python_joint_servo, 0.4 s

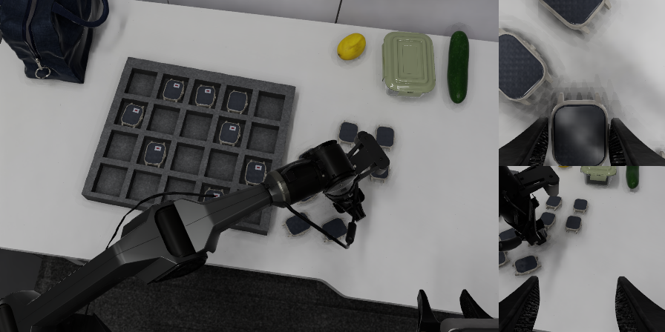R joints -4 4 -26 4 60 -7, 118 -294 241, 84 8 -54, 12 -99 4, 47. L joints -57 154 -143 2 66 -3, 328 -178 34, 16 -23 -96, -81 -59 0, 38. Camera 16 -40 936, 35 5 -93, 13 -99 0
right.servo_j([-0.076, 0.072, -0.459, 0.068, 1.047, -0.120])
right.gripper.move(0.047)
left.servo_j([-0.986, 2.680, -2.499, 0.031, 1.156, -0.049])
left.gripper.move(0.038)

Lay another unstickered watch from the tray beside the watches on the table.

right.gripper.move(0.048)
left.servo_j([-0.983, 2.705, -2.492, 0.038, 1.123, -0.048])
left.gripper.move(0.048)
